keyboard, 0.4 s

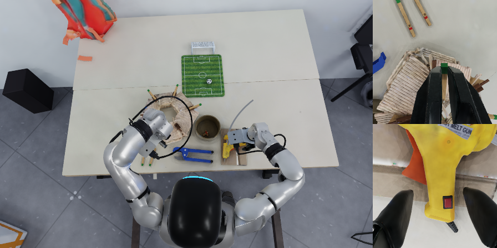R 234 974 250, -17 98 -3, -13 1 99, 51. L -130 833 239, -34 93 12, -76 -35 55, 6. Camera 998, 0 95 32, 100 0 0

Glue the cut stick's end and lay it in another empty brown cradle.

L> a1 f3 s2 x6
